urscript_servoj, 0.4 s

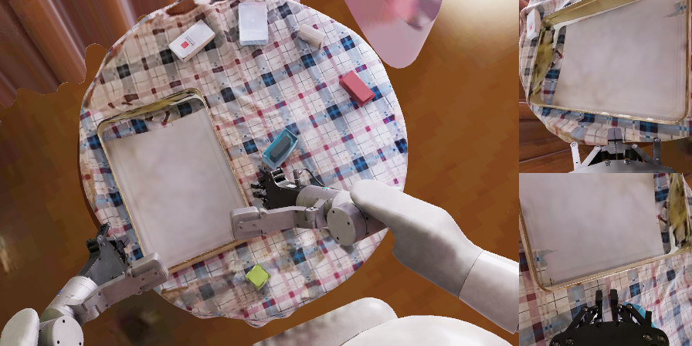R joints 3 21 -38 -84 -37 17 27, 419 -49 55, 54 39 -74, 84 -16 53, 9. L joints -9 44 43 -77 15 -8 -22, 424 200 62, 53 -50 -69, -83 -15 -53, 0. Camera 129 75 1264, 25 -11 -96, -39 -92 0
servoj([0.0592, 0.3647, -0.6689, -1.4665, -0.6415, 0.3043, 0.4739]) # right
rq_move(222) # right
servoj([-0.1573, 0.7628, 0.7445, -1.3358, 0.2578, -0.1390, -0.3758]) # left
rq_move(255) # left

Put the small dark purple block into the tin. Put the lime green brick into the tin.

servoj([0.1442, 0.5024, -0.5851, -1.4728, -0.4368, 0.1940, 0.8180]) # right
rq_move(21) # right
servoj([-0.0684, 0.8294, 0.7115, -1.6328, 0.1357, 0.1399, -0.4709]) # left
rq_move(73) # left
